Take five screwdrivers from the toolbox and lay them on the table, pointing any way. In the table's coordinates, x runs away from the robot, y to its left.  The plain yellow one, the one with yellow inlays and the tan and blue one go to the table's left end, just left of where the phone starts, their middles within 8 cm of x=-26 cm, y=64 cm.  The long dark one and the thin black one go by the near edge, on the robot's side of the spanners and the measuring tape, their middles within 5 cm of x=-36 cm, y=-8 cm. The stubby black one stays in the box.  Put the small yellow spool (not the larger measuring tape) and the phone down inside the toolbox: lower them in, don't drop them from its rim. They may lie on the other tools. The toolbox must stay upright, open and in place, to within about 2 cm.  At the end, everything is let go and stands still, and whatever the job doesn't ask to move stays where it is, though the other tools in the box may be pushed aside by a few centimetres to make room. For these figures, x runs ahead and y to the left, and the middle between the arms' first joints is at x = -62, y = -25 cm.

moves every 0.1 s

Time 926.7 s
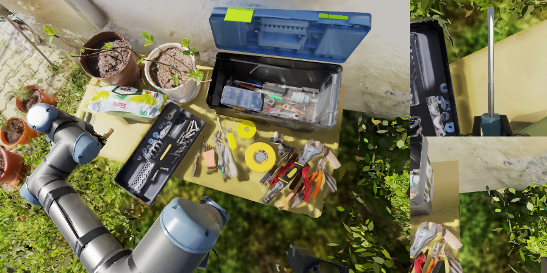C577 R617678252511588547597500477087 L373732294500600500422500562021

L399553534500485500490
L410564541500488499490
L419573546500489499490
L434581548500491499490
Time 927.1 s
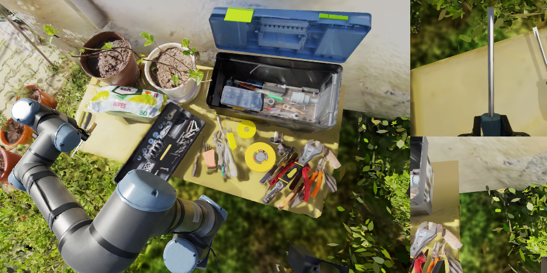C577 R617678252511588547597500477087 L353743302500600500416500554021

L446586549500493500490
L463582544500495500490
L477576539
L487563528
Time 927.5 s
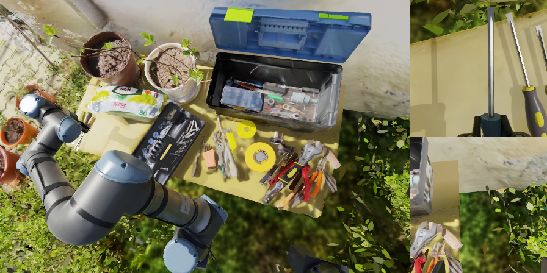C577 R617678252511588547597500477087 L340765314500600500413500549021

L494551520
L497540512
L499533507
L500524504500500500514
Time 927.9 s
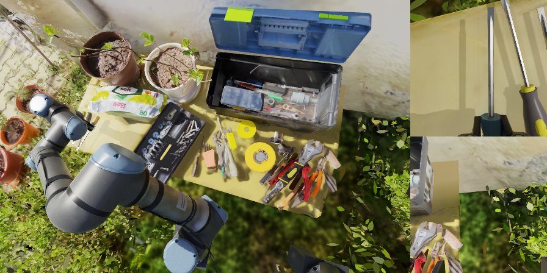C577 R617678252511588547597500477087 L339774318500600500413500548021

L501518502500500500511
L502513500500500499511
L502509500500500499511
L502506499500500499510
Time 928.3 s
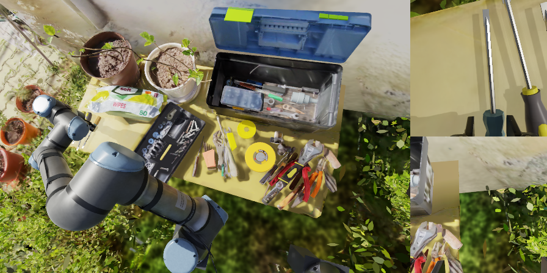C577 R617678252511588547597500477087 L338777318500600500413500548032

L502505499
L501504499
L501504499
L500503499
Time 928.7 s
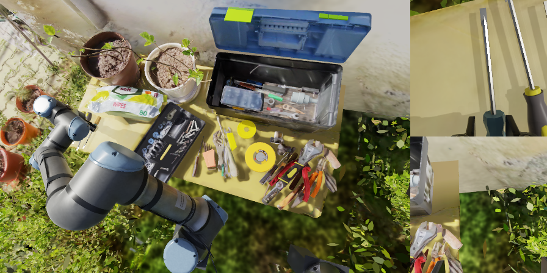C577 R617678252511588547597500477087 L339778318500600500413500548031

hold
hold
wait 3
L500487501
L500475501
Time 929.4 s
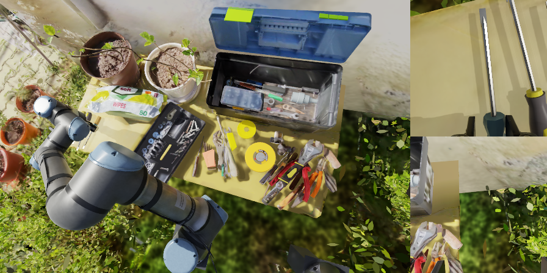C577 R617678252511588547597500477087 L339779318501600500413501548031

L508457493500500501540
L514441487500500501540
L531433472500499501540
L545431458500499500540
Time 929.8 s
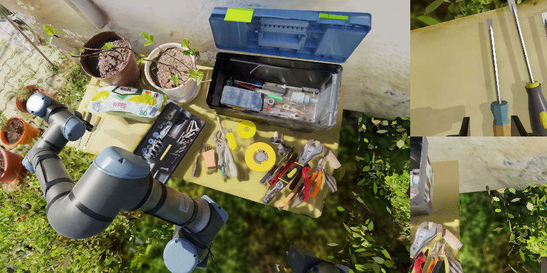C577 R617678252511588547597500477087 L341769316500600500413500548041

L560433450500499500540
L571437446500499500532
L583446450501499500517
L592454454501498500516
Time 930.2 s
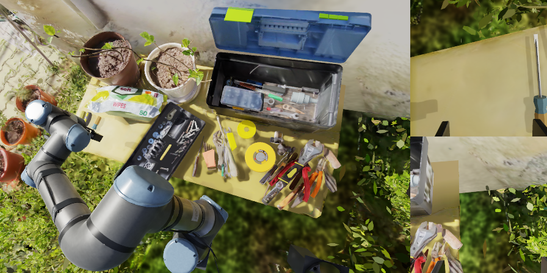C577 R617678252511588547597500477087 L355753304500600500412500548077

L600464462503498499510
L607472469504498498500
L611480476505498497500
L613486481506498497500
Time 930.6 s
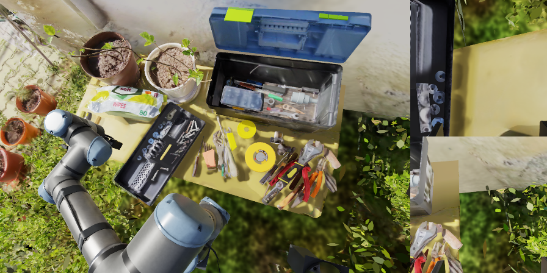C577 R617678252511588547597500477087 L379744295501600502411500546087

L615491484506498497500
L615494486506498497500
L616495487506498497500
L616496487506498497500
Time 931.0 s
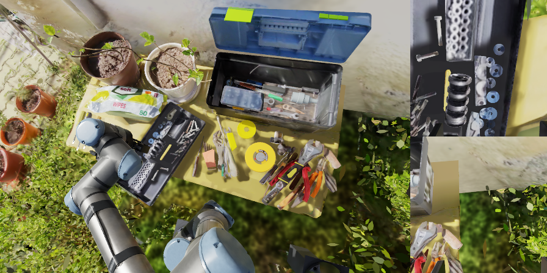C577 R617678252511588547597500477087 L410742291504600508410500544087

L616496487505498498500
L616496487505498498500
L616497489505498498500
L616499491506498497500
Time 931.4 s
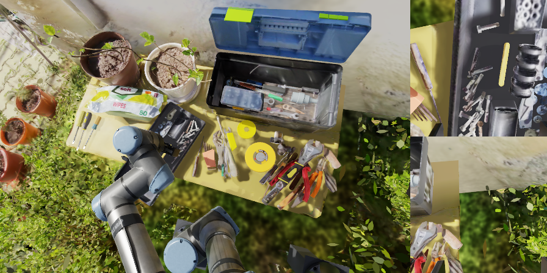C577 R617678252511588547597500477087 L438741289506599512410500543087

L616502496506498497500
L615505501506498497500
L614510508507498497500
L613515514507498496500
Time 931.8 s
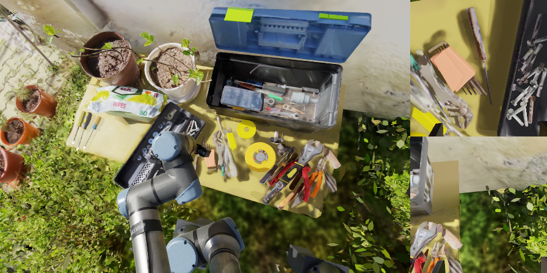C577 R617678252511588547597500477087 L466742289508598518409500541087

L611521522508497496500
L609525528508497496500
L601528533508497496500
L593529535508498496500
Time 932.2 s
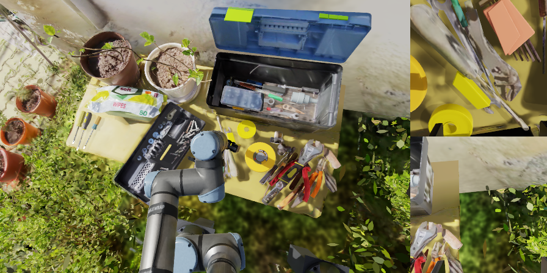C577 R617678252511588547597500477087 L491748296510597524408500539087

L577526533507498497500
L564522529506498497500
L544515520504499498500
L528509513503499499500
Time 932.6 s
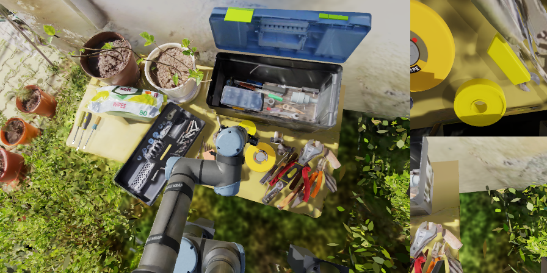C577 R617678252511588547597500477087 L507754303512595529407500538087

L515505507
L508502504
L504500502
L502499502
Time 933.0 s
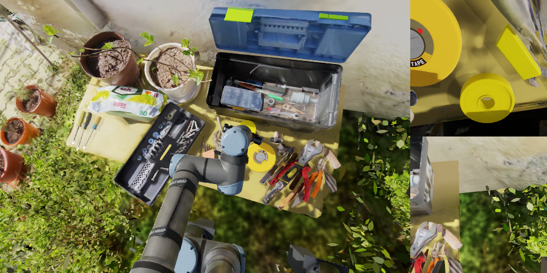C577 R617678252511588547597500477087 L510755304512595530407500537087

L501499501
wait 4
L501511504
L502522507500501500500
L504535511501502499500
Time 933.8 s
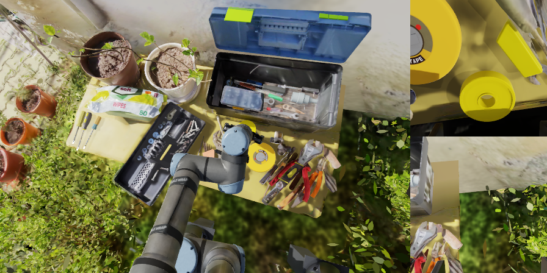C577 R617678252511588547597500477087 L510756305512594531407500537087

L505546513
L505545513
L504542512
L504536510
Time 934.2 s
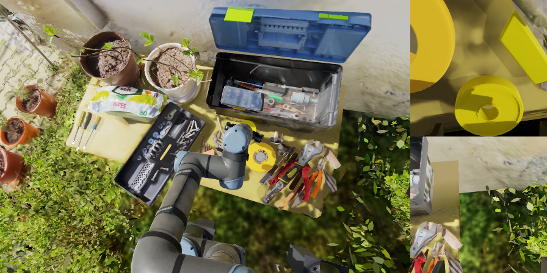C577 R617678252511588547597500477087 L512766309513594531408500539087

L503531508
L503527507
L503525506
L503519504
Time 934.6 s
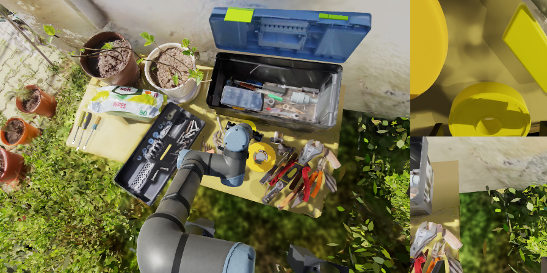C577 R617678252511588547597500477087 L512773311513594531408500539087

L502514503
L502509502
L501505501
L501503500500500500460
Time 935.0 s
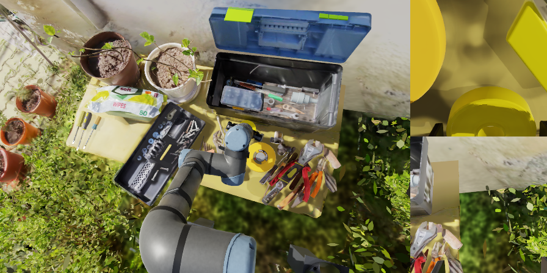C577 R617678252511588547597500477087 L513776311514594531408500539087

L500502500500500500460
L500501500500500500460
hold
L500501499500500500460
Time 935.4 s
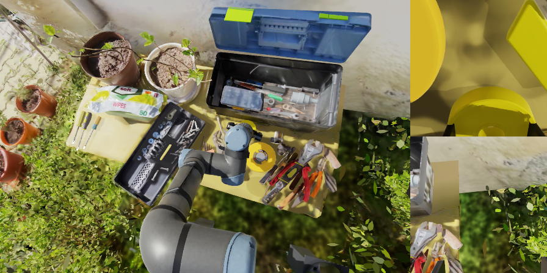C577 R617678252511588547597500477087 L513776311514594531408500539066

L500501499500500500460
L498492494500500500460
L496482488500500500460
L493471481
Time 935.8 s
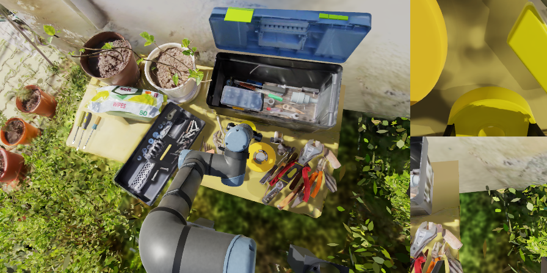C577 R617678252511588547597500477087 L513775310513594531408500539066

L492461476
L489452470
L488446465
L488448465
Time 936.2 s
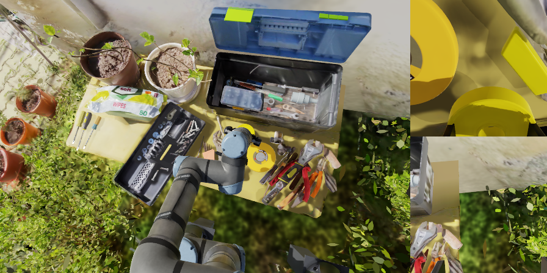C577 R617678252511588547597500477087 L510764304513594531408500539066

L489452467
L491466476
L494478484
L496488491
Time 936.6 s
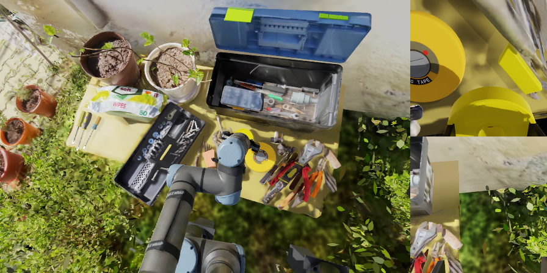C577 R617678252511588547597500477087 L508755297513594531408500539066

L498493496
L499496498
L500498499
hold
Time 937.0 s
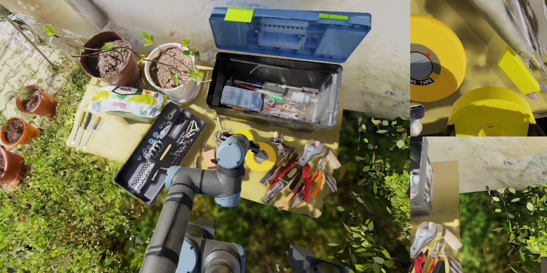C577 R617678252511588547597500477087 L508754296514594531408500539066

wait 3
L504491500499505501490
L507481499499510501490
L514461497498520502490
L520444496497527503490
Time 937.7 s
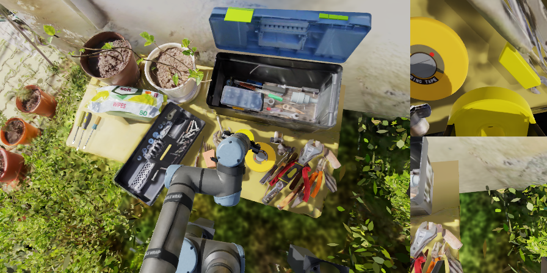C577 R617678252511588547597500477087 L509751296514594530410500544066

L529427497496537504490
L537415498495545505490
L547415506495553505490
L555419514495559505490
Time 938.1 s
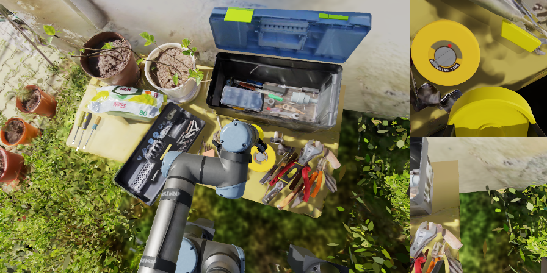C577 R617678252511588547597500477087 L517732296520596519433499574066

L562434526497563505490
L567449535498566504490
L572464546499567503490
L576476554500568502490
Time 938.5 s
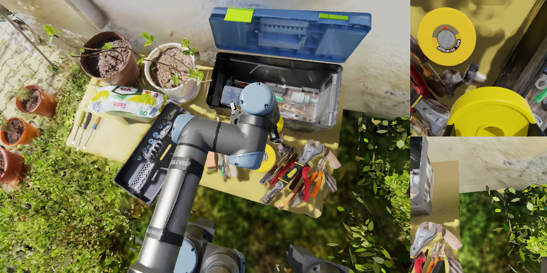C577 R617678252511588547597500477087 L533718304523597505480499598066

L576488557500569502490
L575496557500569502490
L571510552500567502490
L567522547500565501490
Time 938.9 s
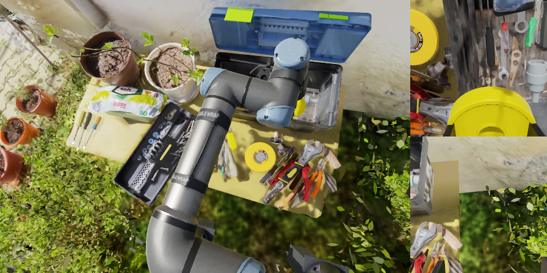C577 R617678252511588547597500477087 L551716318520598492537500593066

L557547535499556501490
L549568523499549500490
L537587511499541499490
L528598501499537499490
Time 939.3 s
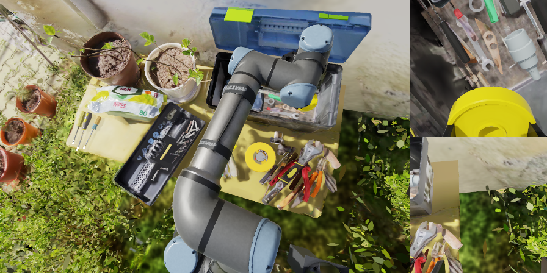C577 R617678252511588547597500477087 L563731325515598484572500569066

L521600495499530499490
L516601491498524499490
L511589490498518499490
L509577491498514499490
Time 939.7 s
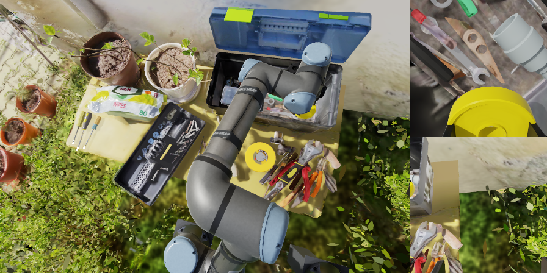C577 R617678252511588547597500477087 L567754323512597480586500552066

L506560493499510499490
L504547495499507500490
L502536497499504500490
L501529498
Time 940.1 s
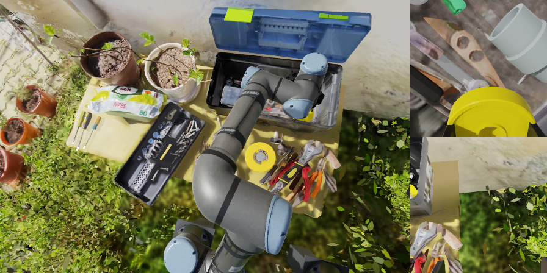C577 R617678252511588547597500477087 L568765322511597479589500546066

L501522498500501500514
L501516499500501500510
L501510499500500500510
L500506499500500500510
